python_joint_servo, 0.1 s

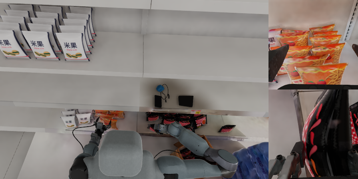R joints -22 11 -43 117 17 -25 -31, 376 -245 278, 30 32 -90, 95 -12 28, 45. L joints 102 -73 -32 -129 -13 13 2, 413 199 385, 95 -17 -27, -18 -98 1, 101. Camera -82 -36 1602, 55 0 -84, 4 -100 2
right.servo_j([-0.386, 0.184, -0.747, 2.034, 0.291, -0.430, -0.545])
right.gripper.move(0.045)
left.servo_j([1.787, -1.279, -0.553, -2.247, -0.233, 0.220, 0.027])
left.gripper.move(0.101)

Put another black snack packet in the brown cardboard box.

right.servo_j([-0.353, 0.034, -0.720, 2.112, 0.259, -0.343, -0.651])
right.gripper.move(0.039)
